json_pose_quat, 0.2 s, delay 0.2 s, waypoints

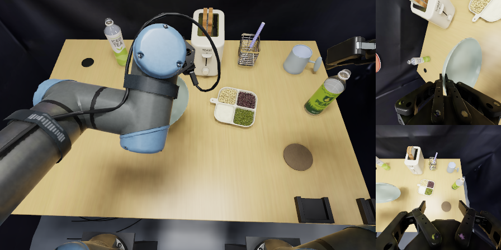R 379 -310 422, 48 -1 -88, 0 -100 1, 87. L 474 129 274, 54 28 -79, -70 -37 -61, 7. Camera 74 -8 740, 46 3 -89, 3 -100 -2
{"right": {"position": [0.379, -0.310, 0.422], "rotation": [0.004, 0.969, 0.001, 0.248], "gripper": 0.087}, "left": {"position": [0.474, 0.129, 0.274], "rotation": [0.274, -0.812, 0.488, -0.166], "gripper": 0.007}}

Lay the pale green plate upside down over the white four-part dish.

{"left": {"position": [0.508, 0.099, 0.276], "rotation": [0.290, -0.780, 0.513, -0.209], "gripper": 0.000}}
